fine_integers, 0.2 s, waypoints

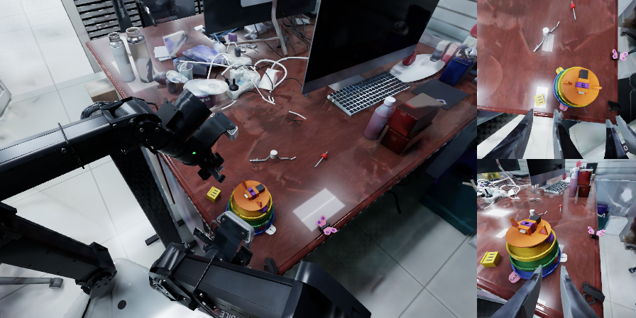R 196 13 107, 91 -25 -34, -27 -96 -4, 24. L 298 130 191, 49 -25 -83, -51 -86 -4, 27. Camera -43 -61 654, 61 24 -75, 36 -93 0
19630,1307,10699,24402,-3770,17286,2436,29807,12983,19103,27928,-7924,8601,2709

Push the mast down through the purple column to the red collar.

21303,-952,15833,25836,-7059,17569,2513,30568,12650,19581,27730,-7869,9119,2726
